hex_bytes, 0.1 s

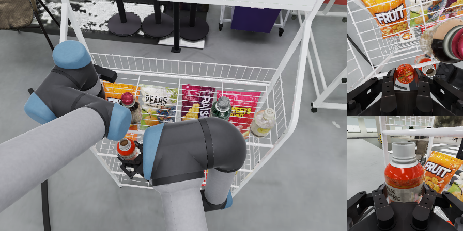R -174 901 336, -73 25 64, 66 0 75, 62. L -236 736 396, 0 100 -1, 93 0 -37, 36. Camera 1071, -1 88 47, 100 1 0

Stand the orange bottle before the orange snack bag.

7DA81683C7E3802805BC38257CD82C7FD80B89BFFF
